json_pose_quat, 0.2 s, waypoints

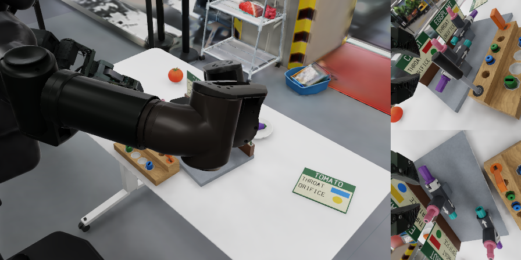R 489 -194 159, 38 37 -85, 42 75 51, 36. L 415 88 176, 70 -36 -61, -5 83 -55, 31. Camera -183 -805 890, 53 56 -64, 73 -69 1
{"right": {"position": [0.489, -0.194, 0.159], "rotation": [0.137, 0.262, 0.925, 0.238], "gripper": 0.036}, "left": {"position": [0.415, 0.088, 0.176], "rotation": [0.357, -0.133, 0.888, -0.257], "gripper": 0.031}}

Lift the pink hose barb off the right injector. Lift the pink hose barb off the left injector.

{"right": {"position": [0.488, -0.186, 0.166], "rotation": [0.169, 0.194, 0.942, 0.216]}, "left": {"position": [0.419, 0.067, 0.189], "rotation": [0.364, -0.085, 0.904, -0.209], "gripper": 0.032}}
